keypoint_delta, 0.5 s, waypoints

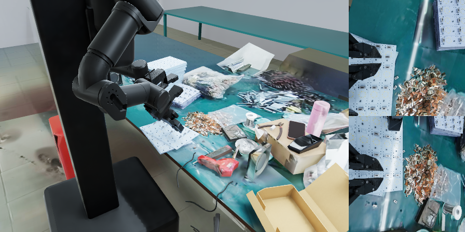R 31 686 1000, 40 82 41, 73 -1 -69, 17. L -43 689 1126, 16 97 20, 78 0 -63, 14. Camera 751, 0 52 85, 100 0 0

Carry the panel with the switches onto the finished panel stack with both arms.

R502525505503500497497500503 L484523459507496508517496506
